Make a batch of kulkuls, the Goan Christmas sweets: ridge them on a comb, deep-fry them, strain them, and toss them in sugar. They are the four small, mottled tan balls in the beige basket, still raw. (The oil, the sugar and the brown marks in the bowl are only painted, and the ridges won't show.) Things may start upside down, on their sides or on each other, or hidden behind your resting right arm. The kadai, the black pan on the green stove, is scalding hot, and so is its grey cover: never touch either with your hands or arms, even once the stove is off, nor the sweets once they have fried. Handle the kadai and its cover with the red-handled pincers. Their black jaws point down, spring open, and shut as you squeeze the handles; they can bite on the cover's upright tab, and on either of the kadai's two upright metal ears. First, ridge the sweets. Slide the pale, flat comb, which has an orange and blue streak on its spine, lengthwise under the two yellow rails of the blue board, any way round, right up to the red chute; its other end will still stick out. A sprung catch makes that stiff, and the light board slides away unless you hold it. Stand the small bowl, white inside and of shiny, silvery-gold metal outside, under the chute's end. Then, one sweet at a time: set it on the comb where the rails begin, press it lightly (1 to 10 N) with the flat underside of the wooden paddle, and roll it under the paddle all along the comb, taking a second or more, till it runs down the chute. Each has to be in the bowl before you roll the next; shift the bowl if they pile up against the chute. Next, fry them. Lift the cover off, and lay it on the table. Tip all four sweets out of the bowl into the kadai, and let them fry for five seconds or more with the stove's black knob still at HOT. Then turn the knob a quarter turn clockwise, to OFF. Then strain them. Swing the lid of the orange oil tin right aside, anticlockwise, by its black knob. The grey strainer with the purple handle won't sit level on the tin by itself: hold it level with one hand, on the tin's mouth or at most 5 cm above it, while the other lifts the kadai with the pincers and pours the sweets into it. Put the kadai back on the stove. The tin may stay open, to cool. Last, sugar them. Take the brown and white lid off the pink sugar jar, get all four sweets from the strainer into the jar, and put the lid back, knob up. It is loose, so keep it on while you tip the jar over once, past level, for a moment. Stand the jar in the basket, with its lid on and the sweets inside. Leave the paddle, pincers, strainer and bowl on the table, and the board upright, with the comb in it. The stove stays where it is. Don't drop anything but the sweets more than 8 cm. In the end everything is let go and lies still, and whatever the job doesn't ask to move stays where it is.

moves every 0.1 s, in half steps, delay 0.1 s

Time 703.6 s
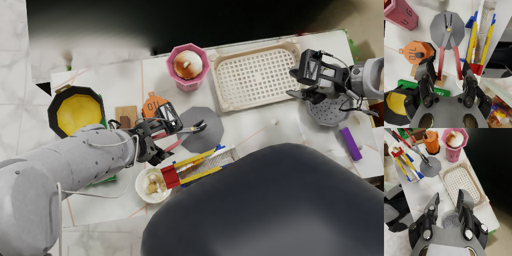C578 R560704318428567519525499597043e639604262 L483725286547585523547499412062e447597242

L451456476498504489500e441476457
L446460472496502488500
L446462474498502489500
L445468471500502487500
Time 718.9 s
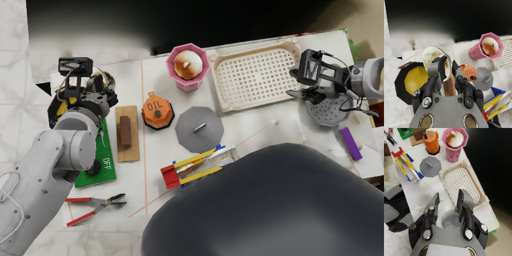C578 R560704318428567519525499597043e639604262 L449710321516561578598483493012e407657201

L467498473523498472490
L467498473524498470490
L467500473522498470490
L463502474521496471490
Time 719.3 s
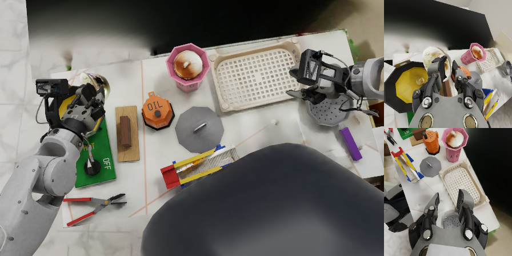C578 R560704318428567519525499597043e639604262 L444708316528540587592463487012e405659188

L467502475523498472490
L468504476520498473490
L468506478518498475490
L469504480520498475490e517530483
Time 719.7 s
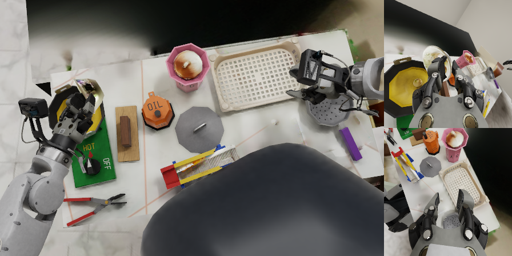C578 R560704318428567519525499597043e639604262 L439707312534518592583447480012e407662182

L473506482520498473490e521534489
L477506481520498473490
L475506480520498475490
L475506480520498475490
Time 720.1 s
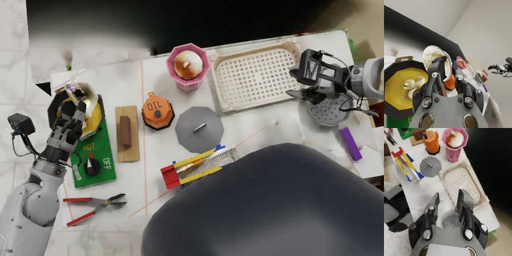C578 R560704318428567519525499597043e639604262 L434706308536496593571436470011e410668181

L476508483518498475490
L478506484517498476490
L486506491509498486490
L496506499
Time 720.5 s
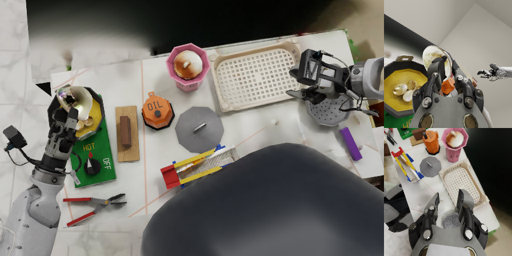C578 R560704318428567519525499597043e639604262 L429706305533479592560430462011e414673183

hold
hold
L510500508491500512490
L520500516481502523490
L524494517479502529490
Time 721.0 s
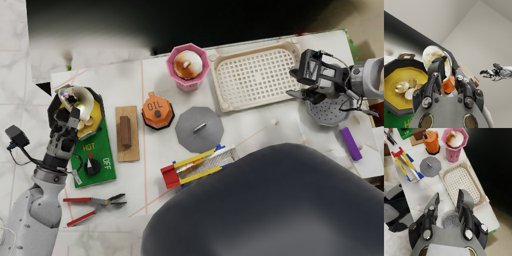C578 R560704318428567519525499597043e639604262 L431708306533485593564431466011e413672182

L524492517479500529490
L528494517477502528490
L525494518477502528490
L525490520476502530490e491484501
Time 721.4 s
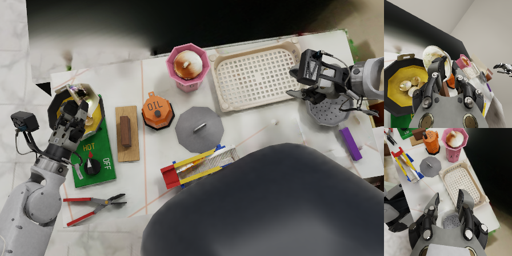C578 R560704318428567519525499597043e639604262 L435709310534510594578441478011e409666181

L527492520476502530490e493488506
L526486522480502527490
L526490522479502529490
L528490523479502529490
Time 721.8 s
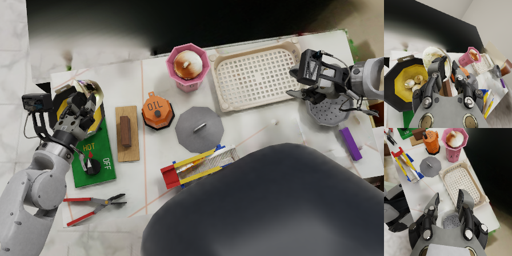C578 R560704318428567519525499597043e639604262 L440709314529534589589456488011e407663183

L534488523479502529490
L533488521479504529490
L534488517479508529490
L527490501481514529490
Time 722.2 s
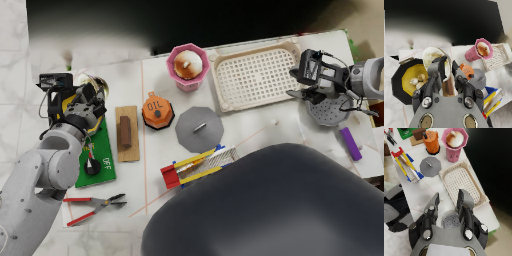C578 R560704318428567519525499597043e639604262 L445709317521555581596474493011e406660191

L526490486484518526490
L517494464487524523490e492482499
L515496448491532518490e489482479
L505498440492532516490
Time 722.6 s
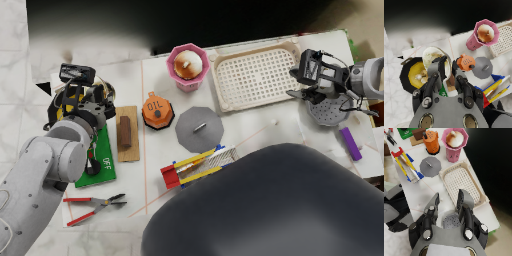C578 R560704318428567519525499597043e639604262 L451708312522568570597490479011e405656195

L504500437493532519490
L509498440498532518490
L509500440498532518490
L511502440498532518490
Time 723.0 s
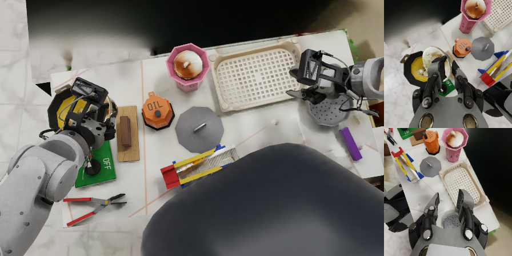C578 R560704318428567519525499597043e639604262 L453708299530573561590501456011e402651189

L511500442499532519490
L511502440501532520490
L511502440501532520490
L514506439501534520490
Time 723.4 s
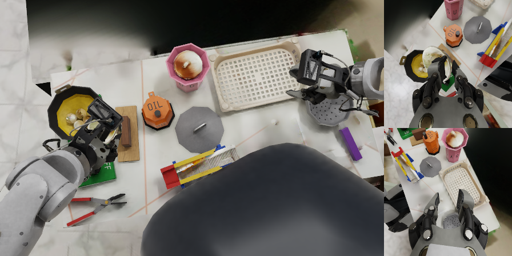C578 R560704318428567519525499597043e639604262 L456708287533578553575513435011e401647184

L513510441501532520490e500496470
L515520442502532518490e502500471
L517528442502532518490
L514538443502530518490
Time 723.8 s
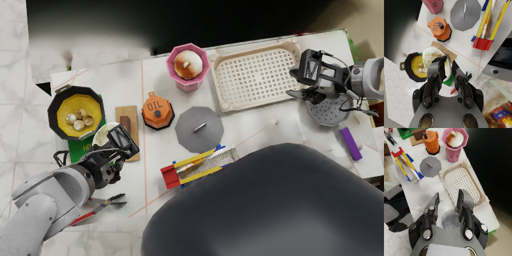C578 R560704318428567519525499597043e639604262 L459711275534582547554524419011e400646178

L516546444502528518490
L514556450502524518490
L516560457502522513490
L515564459502518511490
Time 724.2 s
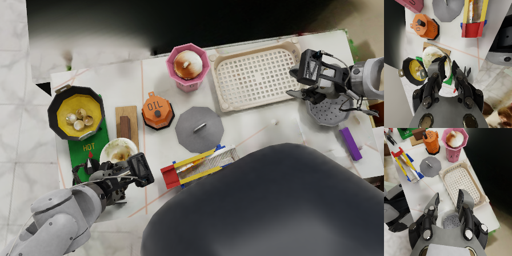C578 R560704318428567519525499597043e639604262 L462720266531585543533532412011e401646175

L514564462504518512490
L516566463502518511490
L514562467502516511490
L511540476500510506490
